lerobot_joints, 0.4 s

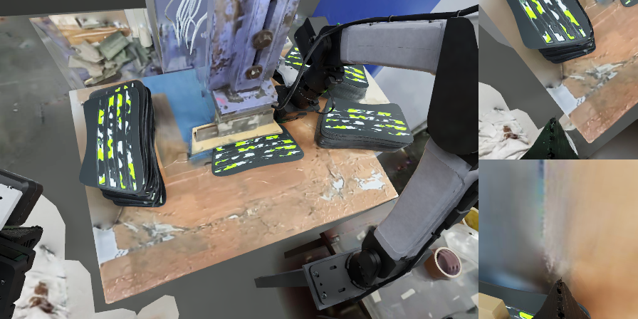R joints -1 114 72 -45 -18 -5, 360 -264 14, 4 30 -95, 7 -95 -30, 0. L joints -45 48 53 -61 -5 -7, 165 167 206, 45 -32 -83, -59 -81 -1, 0. Camera 60 2 574, 36 -24 -90, -28 -95 14
{"right_j1.pos": -0.6, "right_j2.pos": 114.1, "right_j3.pos": 71.8, "right_j4.pos": -45.1, "right_j5.pos": -17.7, "right_j6.pos": -5.0, "right_grip.pos": 0, "left_j1.pos": -44.6, "left_j2.pos": 48.5, "left_j3.pos": 53.5, "left_j4.pos": -61.3, "left_j5.pos": -4.8, "left_j6.pos": -7.4, "left_grip.pos": 0}

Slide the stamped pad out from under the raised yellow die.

{"right_j1.pos": -0.6, "right_j2.pos": 112.2, "right_j3.pos": 68.8, "right_j4.pos": -41.6, "right_j5.pos": -17.1, "right_j6.pos": -2.7, "right_grip.pos": 0, "left_j1.pos": -44.6, "left_j2.pos": 48.5, "left_j3.pos": 53.5, "left_j4.pos": -61.3, "left_j5.pos": -4.8, "left_j6.pos": -7.4, "left_grip.pos": 0}
